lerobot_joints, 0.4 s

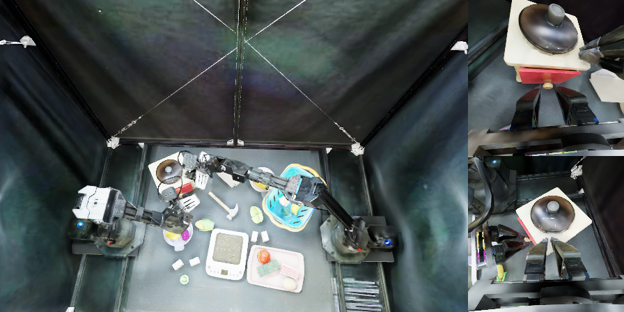R joints -23 44 -34 26 33 -33, 222 201 123, 6 76 -65, 100 -8 -1, 4. L joints -2 6 43 51 69 -160, 147 225 64, 73 20 -65, 46 -85 26, 24. Camera -213 14 1235, 43 -1 -90, 2 -100 2
{"right_j1.pos": -23.5, "right_j2.pos": 43.8, "right_j3.pos": -33.5, "right_j4.pos": 26.5, "right_j5.pos": 33.0, "right_j6.pos": -33.4, "right_grip.pos": 6, "left_j1.pos": -1.5, "left_j2.pos": 5.5, "left_j3.pos": 43.5, "left_j4.pos": 51.2, "left_j5.pos": 68.6, "left_j6.pos": -159.6, "left_grip.pos": 39}

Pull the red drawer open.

{"right_j1.pos": -23.4, "right_j2.pos": 44.5, "right_j3.pos": -33.9, "right_j4.pos": 26.0, "right_j5.pos": 34.2, "right_j6.pos": -33.4, "right_grip.pos": 4, "left_j1.pos": -6.2, "left_j2.pos": 7.7, "left_j3.pos": 40.6, "left_j4.pos": 48.6, "left_j5.pos": 71.4, "left_j6.pos": -160.8, "left_grip.pos": 14}
